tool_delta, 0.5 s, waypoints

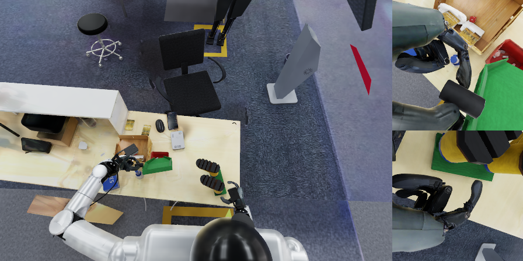R 192 1221 245, -81 43 40, 45 1 90, 66, tips 23 81 132, 2 173 141, -23 94 76, -48 99 82, -69 120 74. L -283 1096 345, 83 51 -22, 15 -59 -79, 21, tips 20 -65 80, 9 -133 136, -18 -101 65, -33 -120 76, -54 -128 64. Camera 1357, 2 89 45, 100 -2 0

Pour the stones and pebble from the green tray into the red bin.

R500500499500500500504t500501500i500499500m500500500r500500500 L500500498500500500479i500500500m500500500
